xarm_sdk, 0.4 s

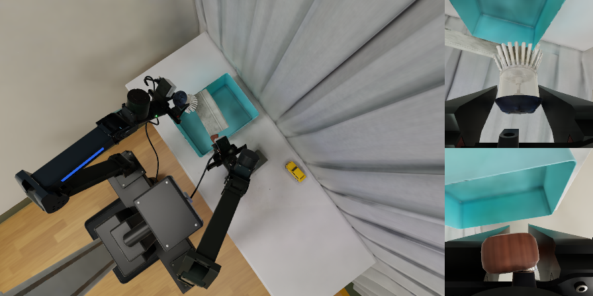R 371 100 193, -2 76 -64, -99 8 13, 22. L 352 306 281, 82 1 -57, -16 97 -20, 56. Camera 341 27 1003, 5 7 -100, 83 -56 0
right.set_servo_cartesian([371.0, 100.3, 193.1, 168.3, 48.8, -103.6])
right.set_gripper_position(217)
left.set_servo_cartesian([352.2, 306.1, 281.0, -160.6, 52.9, -155.2])
left.set_gripper_position(560)

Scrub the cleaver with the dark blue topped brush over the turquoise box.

right.set_servo_cartesian([372.0, 120.5, 229.2, 137.0, 40.1, -143.1])
right.set_gripper_position(106)
left.set_servo_cartesian([349.7, 291.7, 285.7, -130.1, 46.1, -123.7])
left.set_gripper_position(152)
